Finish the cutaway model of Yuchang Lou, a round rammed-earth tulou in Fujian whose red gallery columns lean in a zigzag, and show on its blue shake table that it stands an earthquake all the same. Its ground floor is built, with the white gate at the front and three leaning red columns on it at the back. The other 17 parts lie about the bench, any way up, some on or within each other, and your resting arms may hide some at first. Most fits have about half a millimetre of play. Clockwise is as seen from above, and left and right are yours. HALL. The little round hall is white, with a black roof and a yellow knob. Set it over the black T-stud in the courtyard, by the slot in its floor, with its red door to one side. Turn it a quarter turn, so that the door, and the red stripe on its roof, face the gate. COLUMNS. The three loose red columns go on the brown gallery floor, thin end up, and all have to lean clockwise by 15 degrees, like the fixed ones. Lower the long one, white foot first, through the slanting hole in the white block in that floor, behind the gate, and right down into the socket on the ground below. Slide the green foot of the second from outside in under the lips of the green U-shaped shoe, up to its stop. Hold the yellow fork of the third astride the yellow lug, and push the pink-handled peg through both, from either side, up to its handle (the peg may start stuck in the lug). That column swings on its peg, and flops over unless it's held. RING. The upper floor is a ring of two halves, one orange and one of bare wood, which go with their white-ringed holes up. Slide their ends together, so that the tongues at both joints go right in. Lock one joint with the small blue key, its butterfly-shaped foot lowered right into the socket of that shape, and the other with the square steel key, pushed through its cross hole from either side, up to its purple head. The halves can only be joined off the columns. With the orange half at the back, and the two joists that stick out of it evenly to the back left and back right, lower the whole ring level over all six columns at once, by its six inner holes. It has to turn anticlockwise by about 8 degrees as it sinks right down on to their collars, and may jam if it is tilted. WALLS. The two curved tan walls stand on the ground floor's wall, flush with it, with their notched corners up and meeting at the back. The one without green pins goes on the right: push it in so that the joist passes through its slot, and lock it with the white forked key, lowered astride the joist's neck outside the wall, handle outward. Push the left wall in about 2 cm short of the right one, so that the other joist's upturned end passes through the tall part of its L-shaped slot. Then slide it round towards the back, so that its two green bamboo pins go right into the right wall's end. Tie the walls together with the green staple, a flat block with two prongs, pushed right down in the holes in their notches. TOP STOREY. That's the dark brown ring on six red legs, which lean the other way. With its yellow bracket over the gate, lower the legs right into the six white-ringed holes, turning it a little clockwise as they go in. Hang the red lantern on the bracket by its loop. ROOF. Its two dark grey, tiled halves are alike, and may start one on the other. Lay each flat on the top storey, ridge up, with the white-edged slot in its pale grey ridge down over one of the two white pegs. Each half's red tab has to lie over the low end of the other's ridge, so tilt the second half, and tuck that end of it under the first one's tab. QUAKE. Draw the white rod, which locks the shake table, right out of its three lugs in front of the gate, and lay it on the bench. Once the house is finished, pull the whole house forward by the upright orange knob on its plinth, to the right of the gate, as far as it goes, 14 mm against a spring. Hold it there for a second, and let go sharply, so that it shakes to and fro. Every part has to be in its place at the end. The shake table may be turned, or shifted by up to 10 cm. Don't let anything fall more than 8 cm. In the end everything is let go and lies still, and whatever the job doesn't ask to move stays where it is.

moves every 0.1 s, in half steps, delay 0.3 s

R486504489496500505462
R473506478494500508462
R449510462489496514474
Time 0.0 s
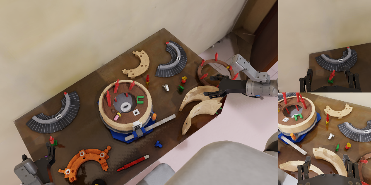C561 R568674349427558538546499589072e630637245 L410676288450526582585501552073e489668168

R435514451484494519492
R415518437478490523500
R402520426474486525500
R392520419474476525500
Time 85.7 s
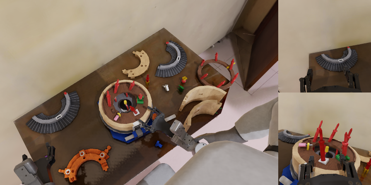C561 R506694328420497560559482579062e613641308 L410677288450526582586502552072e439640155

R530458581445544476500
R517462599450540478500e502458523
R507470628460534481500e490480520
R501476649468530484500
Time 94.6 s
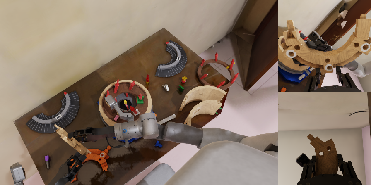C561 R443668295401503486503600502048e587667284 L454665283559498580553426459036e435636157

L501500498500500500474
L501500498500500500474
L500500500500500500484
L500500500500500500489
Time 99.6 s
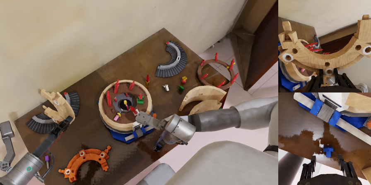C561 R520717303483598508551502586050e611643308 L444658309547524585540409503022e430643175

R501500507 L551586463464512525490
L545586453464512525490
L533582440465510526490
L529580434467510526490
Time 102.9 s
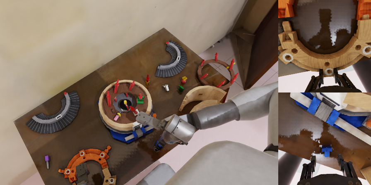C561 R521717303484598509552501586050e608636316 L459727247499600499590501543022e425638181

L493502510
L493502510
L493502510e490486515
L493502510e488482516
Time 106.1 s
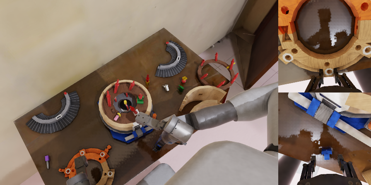C561 R520721304484598509551501586050e607637316 L456727253500600499590500543022e420632191

R501516498 L496502500
R503506499 L496502500
R500502500500500500464 L497502501
R501502498500500500464
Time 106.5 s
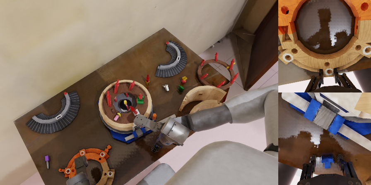C561 R519726304484598509551500586050e605640315 L456727253500600499590500543022e420632191

R500502500500500500476 L496502500
R500502500500500500489 L496502500
R500502500500500500489 L497502501
R503502499500500500489
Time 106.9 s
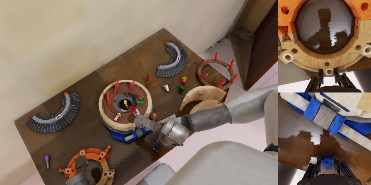C561 R519727304484598509551500586025e605640315 L456727253500600499590500543022e420632191

R503490499 L496502500
R501478498 L496502500
R498468499 L497502501
R496464503
R496476503 L496502500
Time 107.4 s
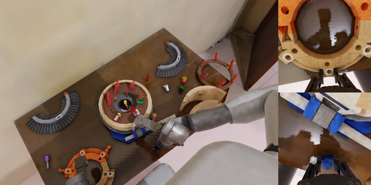C561 R520726304484598509551500586025e606640315 L456727253500600499590500543022e420632191

R496490503 L496502500
R497496501 L497502501
R497496501
R497496501 L496502500
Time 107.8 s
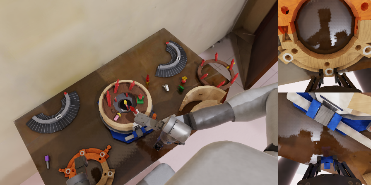C561 R520722304484598509551500586025e606638316 L456727253500600499590500543022e420632191

R497496501 L496502500
L497502501
hold
L496502500
L496502500
L497502501
hold
L496502500
R496482498499502502490 L497500501
R495466496 L498500499
R477444487491506509490 L498500499500500500514
R462432477486510515490 L500500500500500500509
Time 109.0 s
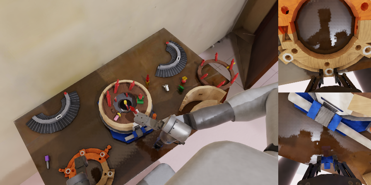C561 R519720304484598509551501586025e606638316 L456727253500600499590500543022e420632191

R435420473479516525490 L500492500500500500506
R417416465474518532490 L501484498e491480505
R401416470473520538490 L500464500e488470503
R392418470470522543490e493506501 L500448500
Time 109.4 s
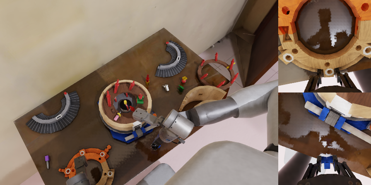C561 R514709300477597501556512582025e607636317 L456727254500600499590501543031e420631191

R387426481470522548490e495516491 L494438517509504504491
R383432490471522551490 L490434531517508506491
R383438508472522558490 L479430561535514515494
R385442518474522563490 L473430584550520522500
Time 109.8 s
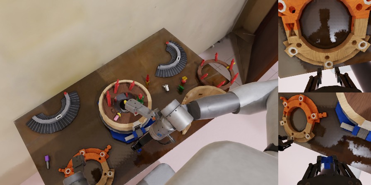C561 R493692293449585487558546567025e606637317 L456720254499600500590501543029e418627190

R405450532480522564490 L480434592563528526500
R420452537484520566490e494556444 L480438592573532528500
R446462543489518564490e496554440 L497460552557526521500
R466466543494518564490 L505480522539518516500
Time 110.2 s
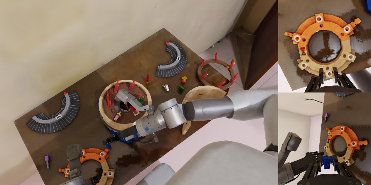C561 R468676295415550484537579549025e605644312 L450706269487594530595502532022e417622185

R491474538500514560490 L507488517535516515500
R508478530505512558490 L507486519536516513500
R528486520510510554490 L508480520550522520500
R540492510512508553490 L508472526567528528500
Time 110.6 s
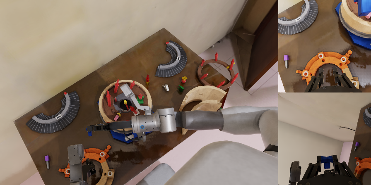C561 R457664303400502493498591542025e603653302 L447696283481570569598510517022e419621175

R545502499515508543490e480530455 L519482511568530529500
R544508492515506534490e482526460 L523480507571530532500
R538510490512504526490 L535476501569528531500e524572525
R529512490509502518490 L538474499567528528500e529580532
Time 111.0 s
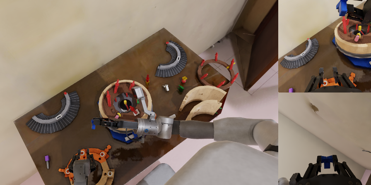C561 R463658306408461497465579551025e599659294 L448686290487529595597523506022e421623171

R514510494505502509490 L541468498561524525500
R503508499 L540466499553520523500
R501504498 L540460508543516516500
R503504499 L536460517536512513500
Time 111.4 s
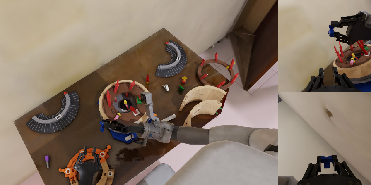C561 R470658304416446494453567557025e596662289 L457677291510475596590543502022e425636177

R501504498 L527466522521506508500e524534514
R501504498 L514476527508500502500e520524501
R501504498 L505486513
L505494504
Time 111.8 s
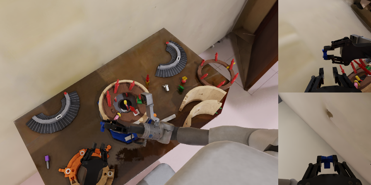C561 R470659304416445495453567558025e596663289 L466669293526451583584554506022e429645184

hold
hold
L504490511502500496500
L507482521
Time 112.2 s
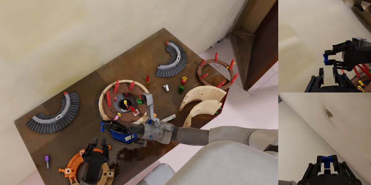C561 R470659304416445495453567558025e596663288 L467667295526449582584554507022e431647185

L510476529504500497500
L509470536
L510476529
L507480521e505506504
L506490512e505506498
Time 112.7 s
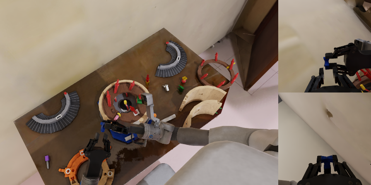C561 R470659304416445495453567558026e596663288 L468664299525448581585552508022e432648187

L501494503
L503500499501500498479
L500500500500500500479
L500500500500500500489
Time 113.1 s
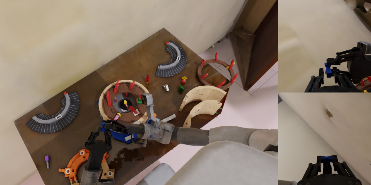C561 R470659304416445495453567558026e596663288 L469661303525447581585552508022e432649188

L500500500498500499492
L500500500500500500492
L501498498500500500492
hold
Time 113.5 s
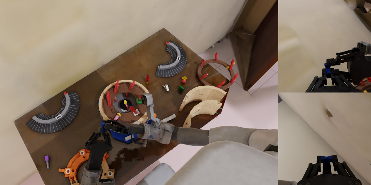C561 R470659304416445495453567558026e596663288 L469661303525447581585552508009e432649188

hold
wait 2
R500500500500500500516
R500500500500500500516
R500500500500500500512
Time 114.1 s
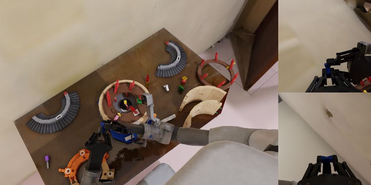C561 R470659304416445495453567558026e596663288 L469661303525447581585552508010e432649188

hold
hold
hold
hold
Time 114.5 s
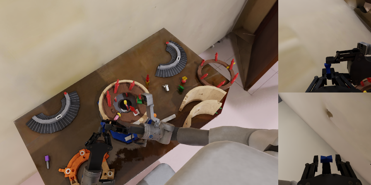C561 R470659304416445495453567558039e596663288 L469661303525447581585552508010e432649188

R506504501
R513508502
R527518504
R539526506
R540530504 L492512494496506509492
R537526502500502500500 L483522485492510521492
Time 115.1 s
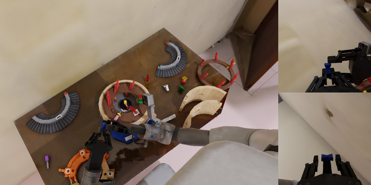C561 R472660303417445494452566558039e597663288 L469661303525447581585552508010e432649188

R523512502504516497500 L467534475486514538492
R511500501506528496500 L463542471480520546492
R500502504505524480500 L452548466476524559492
R491514518501518461500 L448552461473530569492
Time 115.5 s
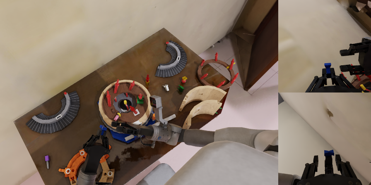C561 R479665304416445496454566560039e601661287 L468664301535454582580560500010e429645186

R490526526501504443461 L445546462472532573492
R483538525498490430461e560438551 L448542466471532575492
R481546515501478425474e538440563 L455536469472532576492
R481550507501470425493 L458532471472534576492
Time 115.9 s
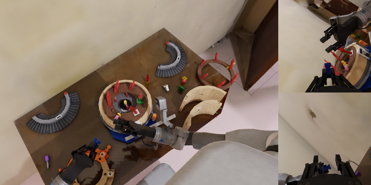C561 R478669307407465509480572566033e609657287 L460677292564492577544586472010e421631181

R477552493505458429500 L460530472471534575492
R473550482507450435500 L459530474472534573492
R465556472514444443500 L458532471472536573492
R456564463520436450500 L459536469472536573492
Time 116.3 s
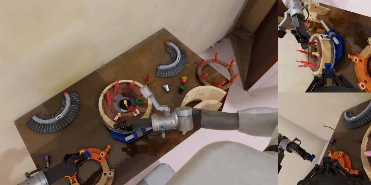C561 R475683309403522491511576564000e614646300 L451688284570547554484584448010e417617179

R449562458523434462500 L459542469472534571492e492492539
R446560456526434473500 L457548464473534569492e496504545
R454558462528442483500 L465556467477530558492
R461554470528448489500 L467564466478526550492
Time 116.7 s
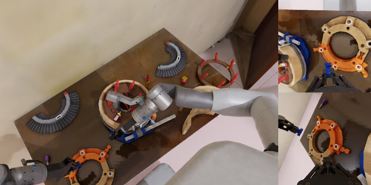C561 R469698300433561458510563577000e593646315 L441697276541588523433547442010e414611185

R477550489523458493500 L480564477485518531492
R487546500522464495500 L496564485490510515492
R501540516515476496500 L499554493497504507492
R507528519510484498500 L504544497
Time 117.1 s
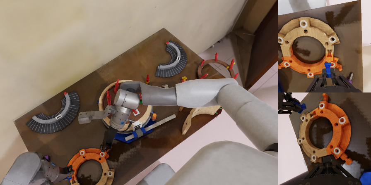C561 R461710292460576449482548586000e566642323 L431710269504600503412505453010e414612193

R507516519505494498500 L502522501
R500504504 L502508501
R499500502
L503500504
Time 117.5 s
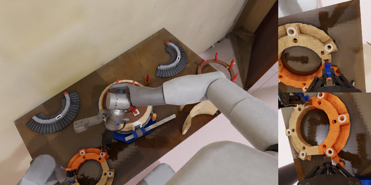C561 R462717294470582451470541586000e557637325 L431719267499600500410499456010e415616197

L503500504
hold
hold
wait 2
L503502499
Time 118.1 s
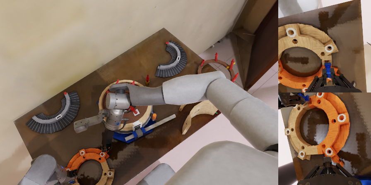C561 R462717294470582451469541586000e557637325 L431720267499600500410499456010e415617197

L503504499
L503506499
L503508499
L501508498
L501508498
L498508499
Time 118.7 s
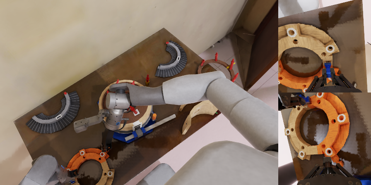C561 R462717294470582451469541586000e557637325 L431720267499600500410499456010e415617197

L500508500
L501506498
L501504498
hold
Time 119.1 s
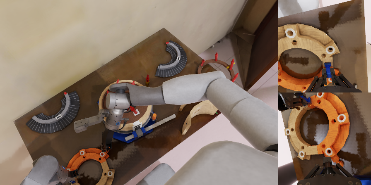C561 R462717294470582451469541586000e557637325 L431722267499600500410499456010e415618197

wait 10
L501506498
L502510501
L502512501
L501508498
L501504498
L501504498
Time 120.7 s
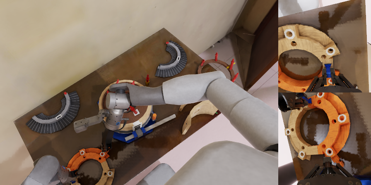C561 R462717294470582451469541586000e557637325 L431723268499600500410499456010e415618198

L501504498
L501504498
L501504498
L501504498
L501504498
L501504498
L501504498
L501504498
L501504498
L501504498
L501504498
L500502500
L502500501
L502500501500500500516
L500500500500500500516
L500500500500500500513
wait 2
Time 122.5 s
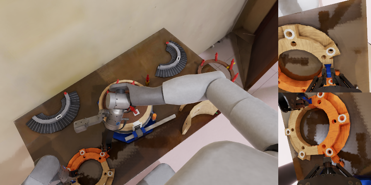C561 R462717294470582451469541586000e557637325 L431723268499600500410499456016e415618198

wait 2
L500492500
L500484500
L499462502
L499444502
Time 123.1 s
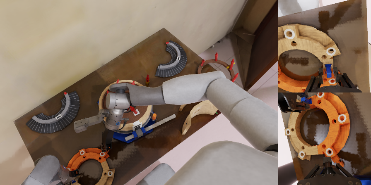C561 R462717294470582451469541586000e557637325 L431723268499600500410500456024e415618198

L488440512502502501511
L479444516502502501511
L457462530504504502507
L438478541505506503500
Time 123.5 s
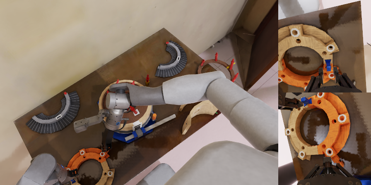C561 R462717294470582451469541586000e557637325 L432716267500600499410500456026e415615197

L416494555507510503500
L403502564510514503500
L407508559510512503500
L415510552506510501500
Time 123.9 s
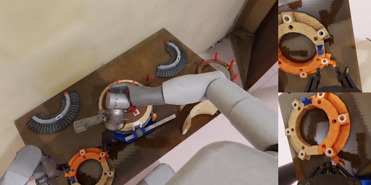C561 R462717294470582451469541586000e557637325 L422710274499600502408500461034e414613199

L437522543504506500500e508498553
L450532534504502502500e510492554
L467534517
L481532511
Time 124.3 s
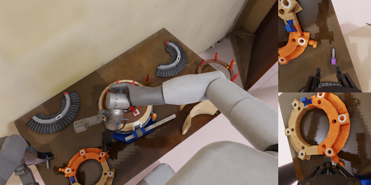C561 R462717294470582451469541586000e557637325 L404712286498600508405501470034e415615206

L494520504
L500508500
L500500500
hold
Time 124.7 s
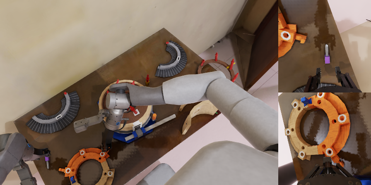C561 R462717294470582451469541586000e557637325 L399718290497600510404500471034e417615213

hold
L499514502
L499528502499502502500
L500540500
L501544503
L499536502e508504524
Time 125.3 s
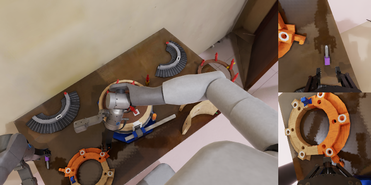C561 R462717294470582451469541586000e557637325 L398720290497599510404500471034e418616215

L500526500e506498520
L494510499
L496504498
L499502497500502500466
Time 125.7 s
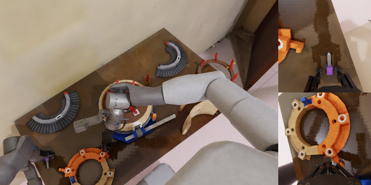C561 R462717294470582451469541586000e557637325 L399728290497600509404500471034e419619218

L499502497500502500466
L499502497500500500479
L498500499500500500489
L498500499500500500489
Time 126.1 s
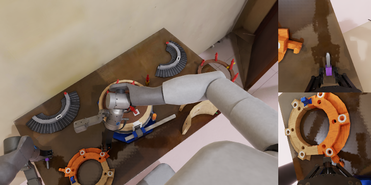C561 R462717294470582451469541586000e557637325 L399729290497600509404500472018e420619219

L498500499500500500489
L498488499
L498478499
L499468502
L500462504
L500474504
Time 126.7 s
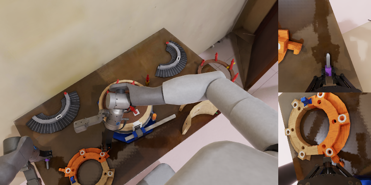C561 R462717294470582451469541586000e557637325 L399728290497600509404500472013e419618219

L500490504
hold
Le500490504
L504482500500498500490
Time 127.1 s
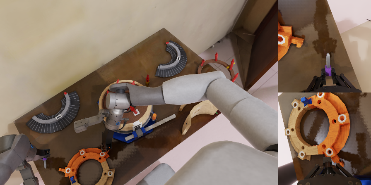C561 R462717294470582451469541586000e557637325 L398723290497600509404500472013e418615217

L506464501500496500490e492484485
L522460495501482498490
L537466491501470498490
L558482486499456497490
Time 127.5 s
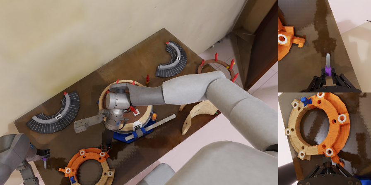C561 R462717294470582451469541586000e557637325 L399721290497600509404500471013e418614217

L568494479497444496490
L575502474496434494490
L575504474498424495490
L572508475498420495490
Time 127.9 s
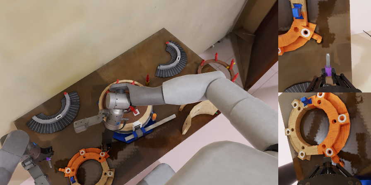C561 R462717294470582451469541586000e557637325 L407715288496600507416500445013e416614211

L572508475496420494490
L570506474496420494490
L571506477496420494490
L572508475496428494490e504508506
